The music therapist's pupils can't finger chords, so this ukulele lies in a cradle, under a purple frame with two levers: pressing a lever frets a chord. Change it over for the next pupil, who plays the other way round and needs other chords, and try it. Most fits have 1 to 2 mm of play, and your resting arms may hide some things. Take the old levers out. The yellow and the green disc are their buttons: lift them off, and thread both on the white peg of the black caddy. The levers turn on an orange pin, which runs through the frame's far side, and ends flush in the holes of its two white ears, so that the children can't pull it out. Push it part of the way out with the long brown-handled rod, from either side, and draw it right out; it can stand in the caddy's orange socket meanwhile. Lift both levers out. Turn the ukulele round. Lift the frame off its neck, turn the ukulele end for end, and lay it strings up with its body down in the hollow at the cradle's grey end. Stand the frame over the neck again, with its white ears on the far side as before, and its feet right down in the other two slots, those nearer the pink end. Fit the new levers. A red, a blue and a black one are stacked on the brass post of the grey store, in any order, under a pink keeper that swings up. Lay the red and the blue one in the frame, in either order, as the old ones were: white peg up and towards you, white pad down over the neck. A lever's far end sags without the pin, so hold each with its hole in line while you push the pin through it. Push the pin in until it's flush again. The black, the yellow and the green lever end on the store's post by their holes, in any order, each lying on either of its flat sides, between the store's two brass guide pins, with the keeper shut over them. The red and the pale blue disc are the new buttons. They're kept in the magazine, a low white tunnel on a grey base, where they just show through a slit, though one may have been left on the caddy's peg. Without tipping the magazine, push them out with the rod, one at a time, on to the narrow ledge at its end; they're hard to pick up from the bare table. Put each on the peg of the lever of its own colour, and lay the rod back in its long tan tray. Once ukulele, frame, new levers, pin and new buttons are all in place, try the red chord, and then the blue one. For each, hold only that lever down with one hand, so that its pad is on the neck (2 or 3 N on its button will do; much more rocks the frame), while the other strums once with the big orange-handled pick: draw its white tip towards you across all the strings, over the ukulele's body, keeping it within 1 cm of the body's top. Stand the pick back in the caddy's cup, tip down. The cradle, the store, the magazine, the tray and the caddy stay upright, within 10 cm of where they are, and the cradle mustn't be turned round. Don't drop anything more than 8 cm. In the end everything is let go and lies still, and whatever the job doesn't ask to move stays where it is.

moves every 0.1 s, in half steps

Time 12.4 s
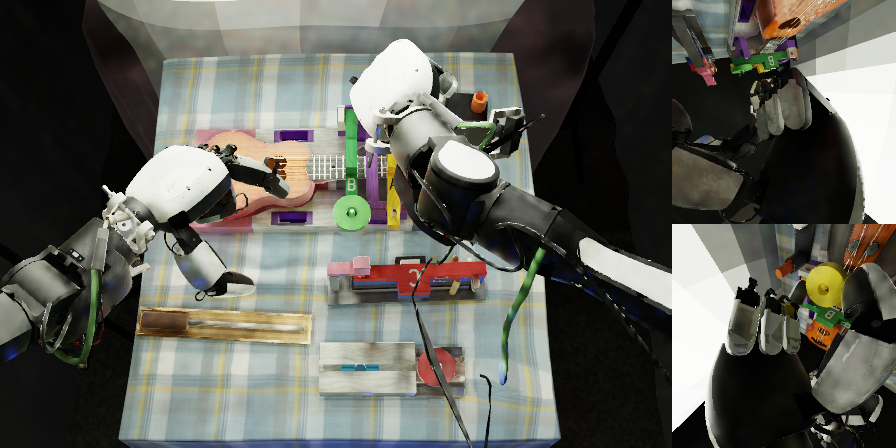C570 R522686348501600500534500406043 L475688315581554476532494595094

R537496622503540501490
R538504619500540500490
R538510619502540499490
R518540578503526501490
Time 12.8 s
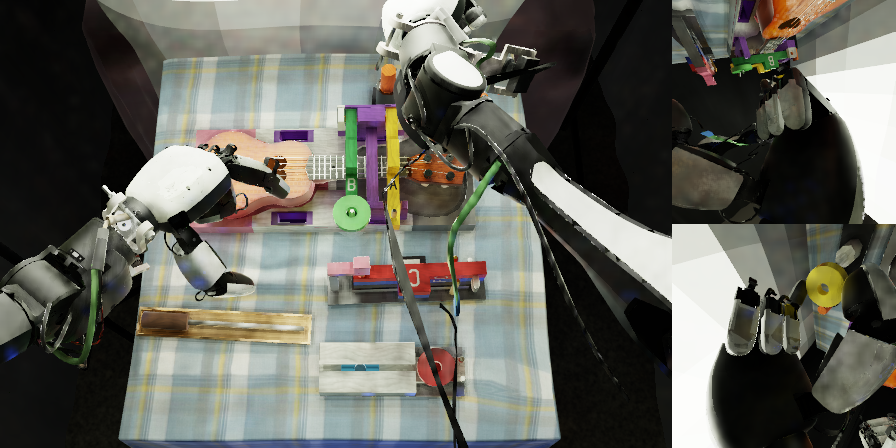C570 R530687369501600501509501400043 L475688315581554476532494595094

R503566540500514500490
R496560509
R493534500
R497512502
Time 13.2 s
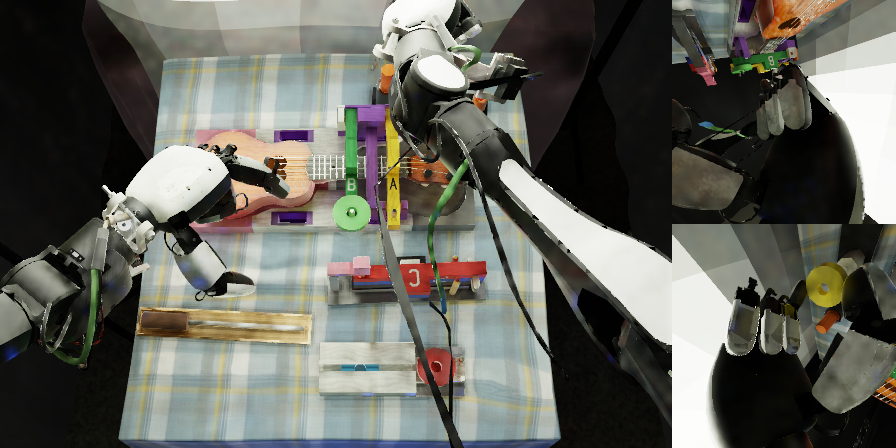C570 R530696371501600500505499400043 L475688315581554476532494595094

R500506504
R501510502
R499510503
R498508501
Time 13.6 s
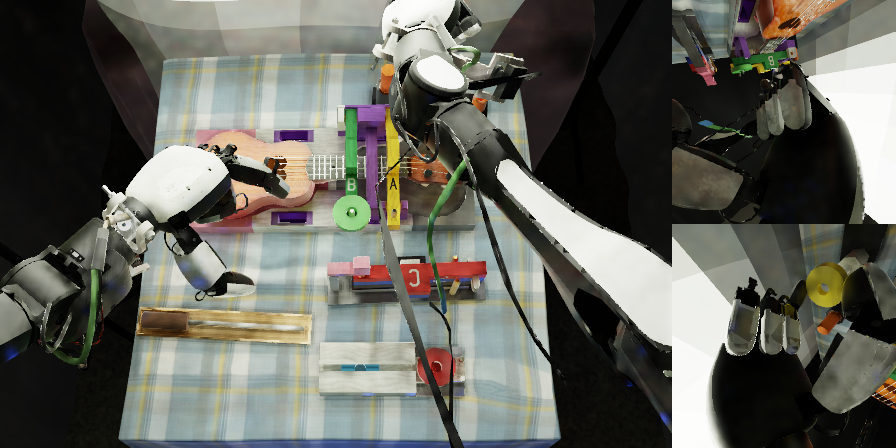C570 R530697372501600500505500400043 L475688315581554476532494595094

hold
hold
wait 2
R499504498503500501490
R496506498
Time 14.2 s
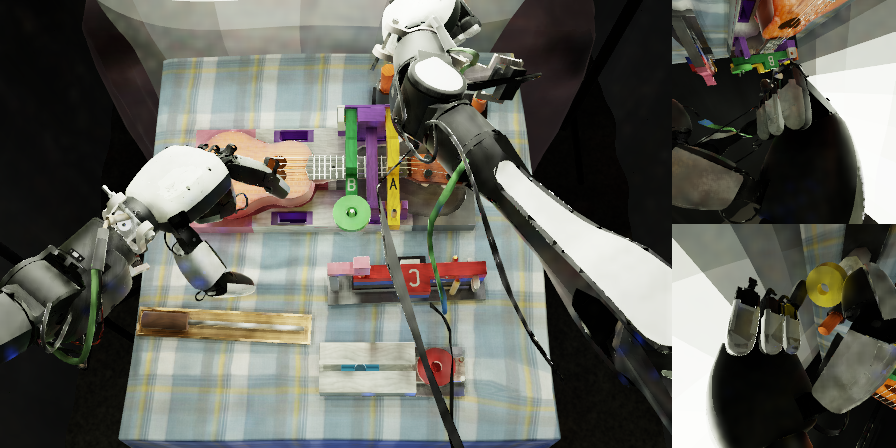C570 R530698372500600502505502400043 L475688315581554476532494595094

R498508497
R498508497500498500490
R501508497
R499512498
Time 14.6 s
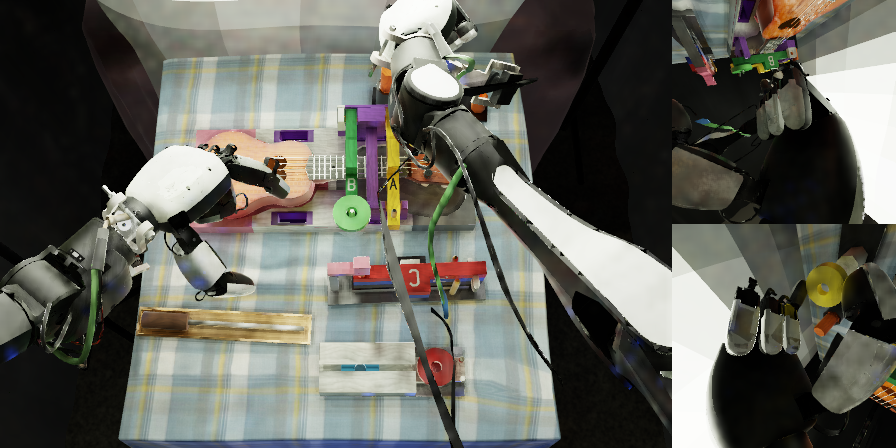C570 R529699372500600502506502400043 L475688315581554476532494595094

R502512499
R502512499
R502512499
R500514500
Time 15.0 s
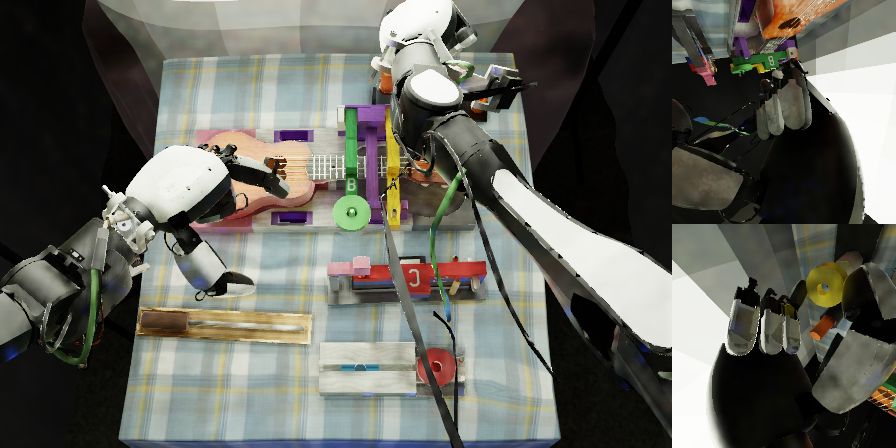C570 R529702372500600502506502400043 L475688315581554476532494595094

R500514500
R499514498
R500508500
hold
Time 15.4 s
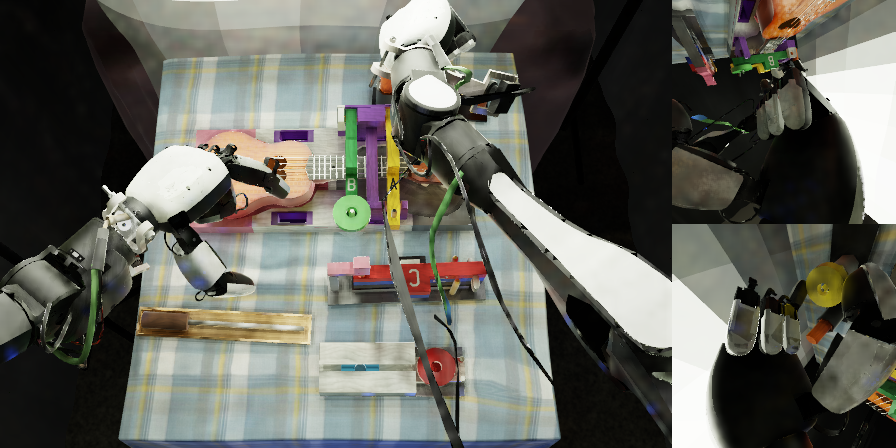C570 R529704372500600502506502400043 L475688315581554476532494595094

hold
hold
hold
R499506498 L486508492498512517460
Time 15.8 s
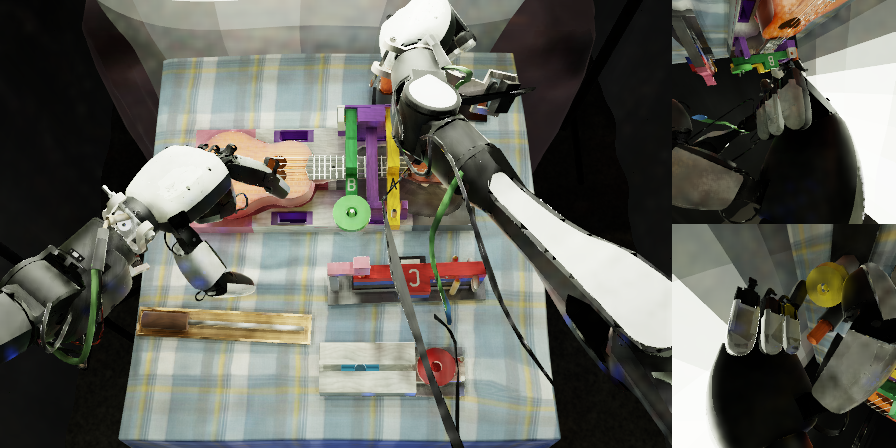C570 R529704372500600502506502400043 L474689314579556474534496594089

R500512500 L471516482495522535460
R500518500 L458518483491512545460
R500520500 L450512490490498543465
R500514500 L446516479481484543476
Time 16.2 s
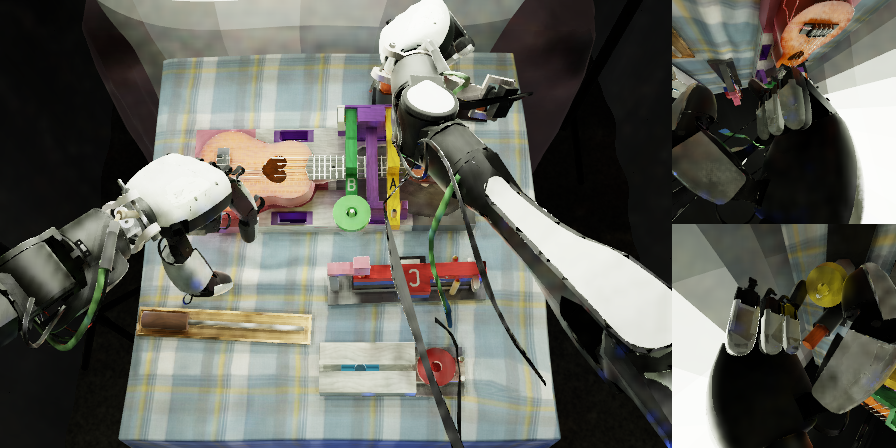C570 R529706372500600502506502400043 L467693311560572465541511591045

R500510500 L447522469478474545488
R500504500500500500516 L454520469490478546500
R500500500500500500516 L463516473503488545500
R500498500500500500514 L473514474513494541500
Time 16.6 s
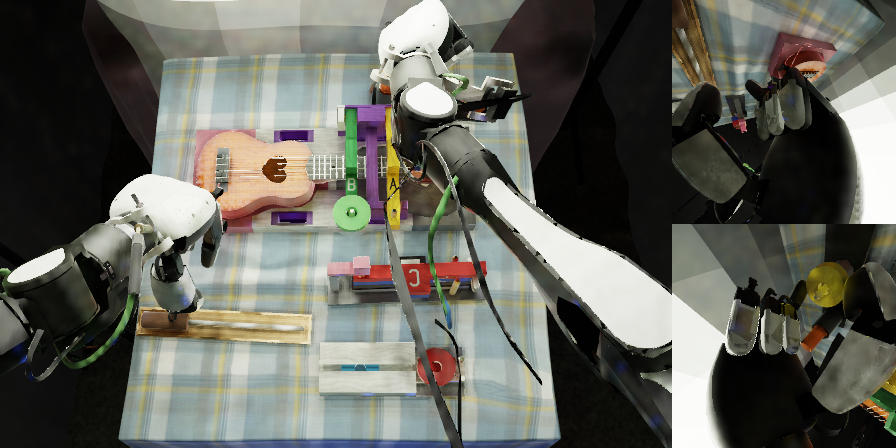C570 R529707372500600502506502400045 L456698306537587468520526594033

R500498500500500500509 L475514473516494539500
R502494499500500500507 L475518469520494537500
R502488499500500500505 L473522465521494536500
R502462499500500500505 L469524463526498536500
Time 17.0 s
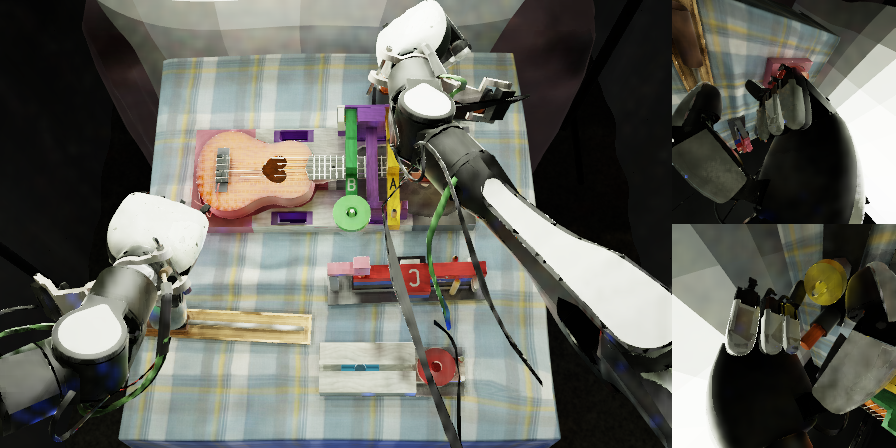C570 R528707371500600501507501400048 L450699303515598486509512599033

R501436502500500500505 L470528460529502534500
R499406494503496501505 L476540463521504525500
R493396481501492502500 L484554465509502516500
R470430441499474503505 L494540478502502508500
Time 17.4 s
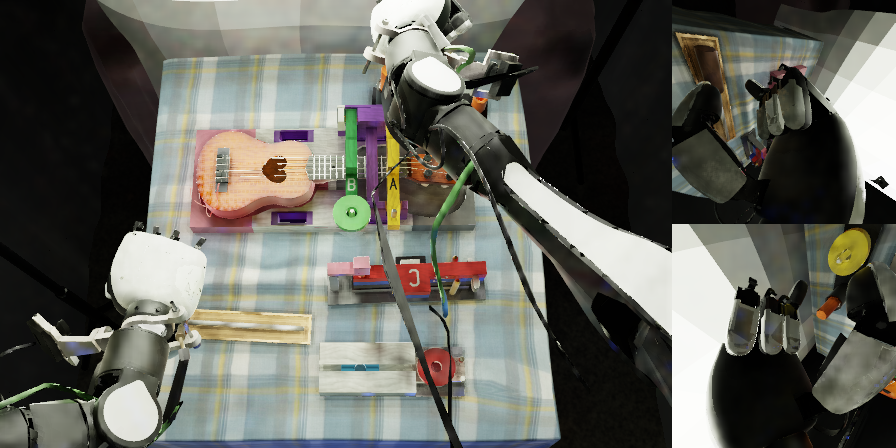C570 R526690369501600502513502401049 L446705298501600500510500600033

R451466408499458503505 L500520488
R439492385497450499506 L501506497
R437496381497448499506
R438492386498448501506
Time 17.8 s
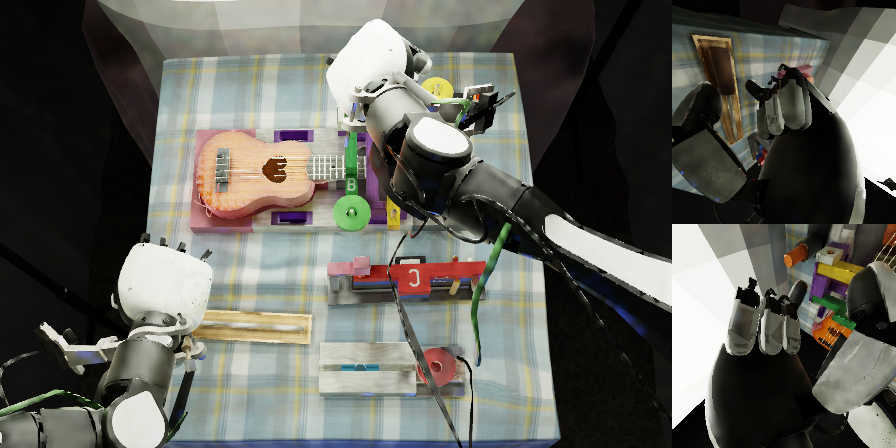C570 R514686350500600502543501410050 L446707297500600499511501599033

R438492386498448501505
R441494388498450501505
R442494393498452501505
R460510424498468501505
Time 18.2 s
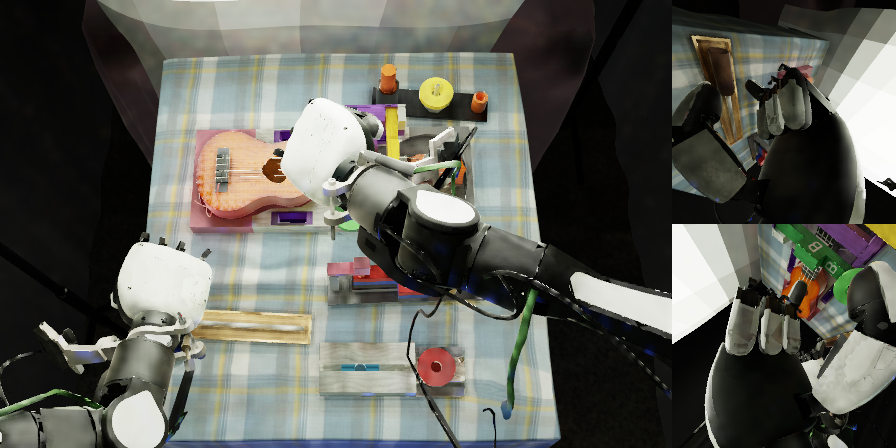C570 R502685330500600501570501429051 L446707297500600500511500599033

R478528455498482501500
R496524481500492500500
R504510495
R505500501
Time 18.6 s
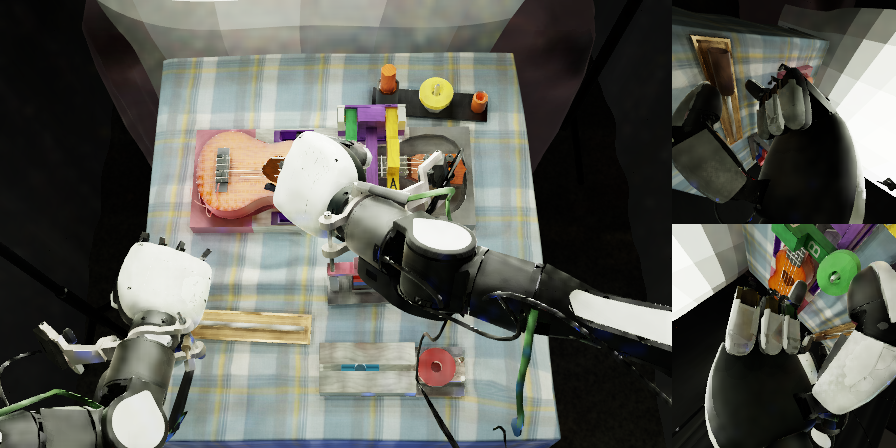C570 R500690326500600500574500433051 L446707297500600500511500599033

hold
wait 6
R502512499
R502526499
R503532501
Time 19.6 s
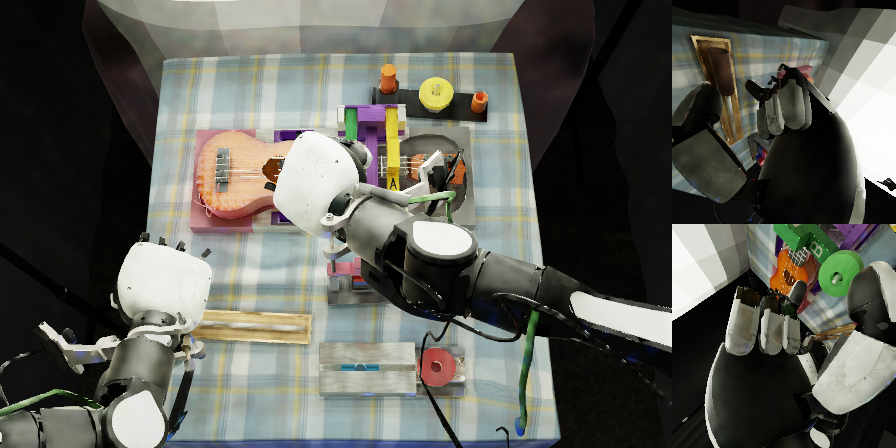C570 R500691326498600501574502433051 L446707297500600500511500599033

R503536498
R501522502
R497514499
R496506498500500500460
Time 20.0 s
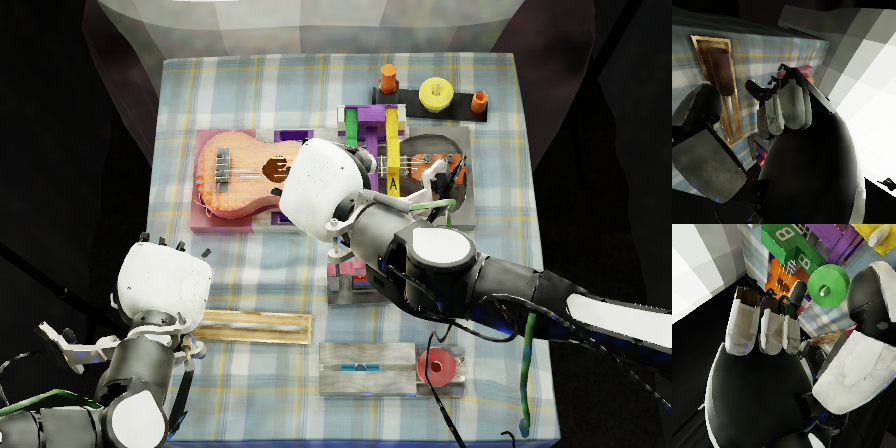C570 R501695326499600501574501432047 L446707297500600500511500599033

R497506499500500500460
R499506498499500498460
R499504498499500498463
R499504498497500499463
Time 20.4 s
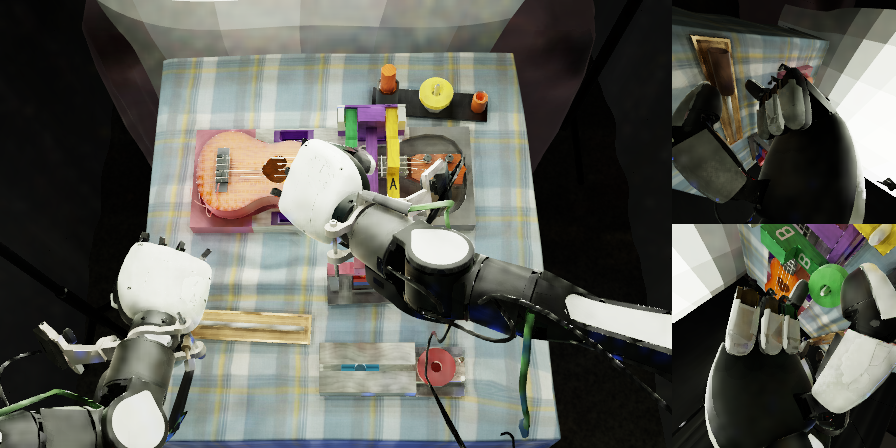C570 R501695326499600501574501432041 L446707297500600500511500599033

R499504498498500501463
hold
hold
hold
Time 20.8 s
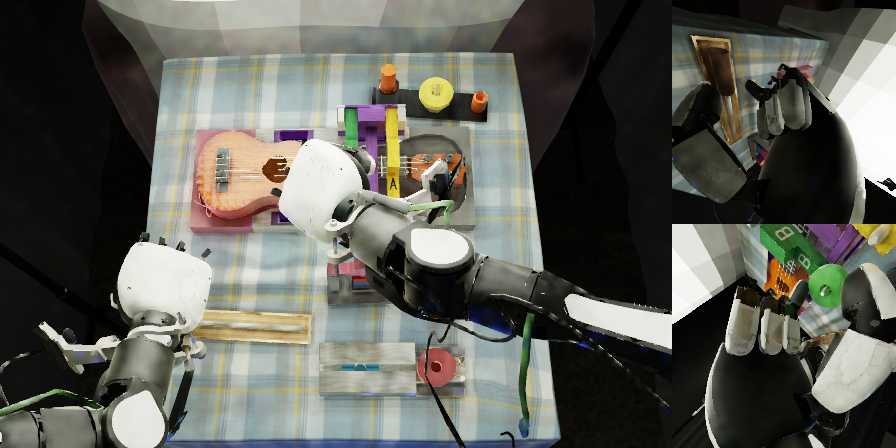C570 R501695326499600501573501432041 L446707297500600500511500599033

hold
R500476500
R500452500
R504440511501506502490
